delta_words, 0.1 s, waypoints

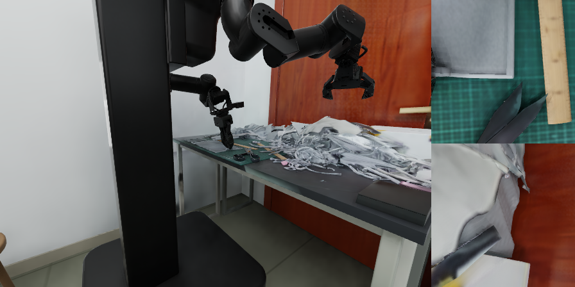R 533 -20 743, 52 57 63, 77 1 -64, 95. L 66 196 861, 22 97 13, 51 0 -86, 8. Camera 213, 0 20 98, 100 0 0

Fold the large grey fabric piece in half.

L left 4 up 38 away 9 tipaway 0 close 8
